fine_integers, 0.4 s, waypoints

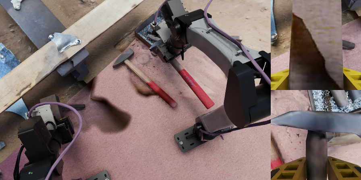R 302 -239 85, 15 6 -99, 16 -99 -3, 24. L 234 211 101, 59 -4 -80, -9 -100 -1, 52. Camera 49 13 801, 24 -12 -96, -43 -90 0
30211,-23937,8468,-30788,-2464,-2377,2389,23370,21146,10114,29637,-1316,9755,5162

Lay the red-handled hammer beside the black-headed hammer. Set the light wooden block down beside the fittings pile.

33331,-11659,10502,-30772,-3388,-3431,0,17206,32191,9029,29434,-3148,8851,1111
